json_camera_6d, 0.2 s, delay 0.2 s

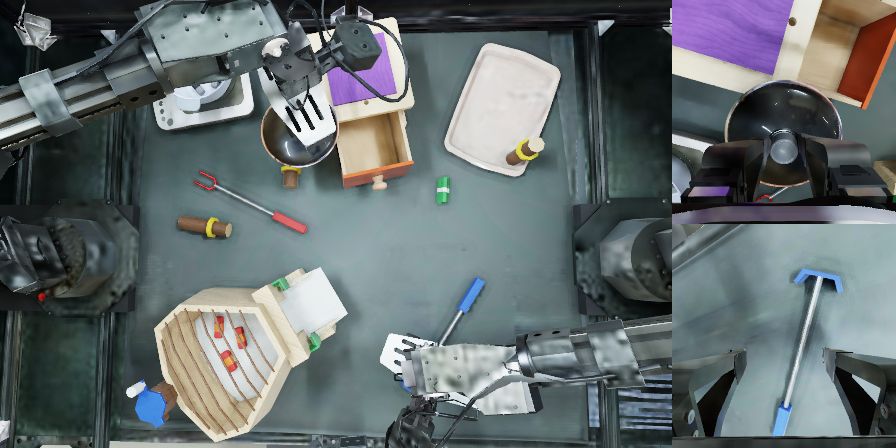R 169 220 619, 29 31 91, -87 -31 38, 64. L -52 -150 576, 10 11 99, 47 87 -15, 24. Camera 702, -3 -9 -100
{"right": {"position": [0.169, 0.220, 0.619], "rotation": [-0.401, 0.898, -0.182, -0.869, -0.311, 0.384], "gripper": 0.064}, "left": {"position": [-0.052, -0.150, 0.576], "rotation": [0.878, -0.478, -0.033, 0.469, 0.871, -0.145], "gripper": 0.024}}

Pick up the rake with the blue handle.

{"right": {"position": [0.183, 0.200, 0.604], "rotation": [-0.422, 0.884, -0.200, -0.894, -0.368, 0.257], "gripper": 0.064}, "left": {"position": [-0.010, -0.096, 0.559], "rotation": [0.936, -0.340, -0.092, 0.323, 0.932, -0.163], "gripper": 0.000}}
